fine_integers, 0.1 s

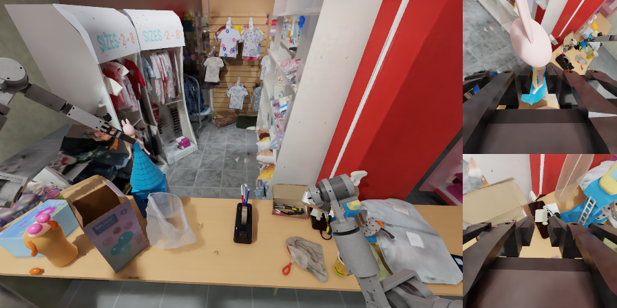R 629 -376 151, 49 -41 -77, -58 -81 6, 23. L 748 403 419, 25 -64 -72, -73 -62 30, 19. Base. Camera 101 1 814, 81 0 -58, 0 -100 0
62929,-37565,15113,26098,-8021,9085,2259,74767,40258,41853,23229,-9170,6844,1941,0,0,0

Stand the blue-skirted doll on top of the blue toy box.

62932,-37564,15117,26102,-8015,9094,2376,74754,40194,41595,23222,-9176,6857,0,0,0,2
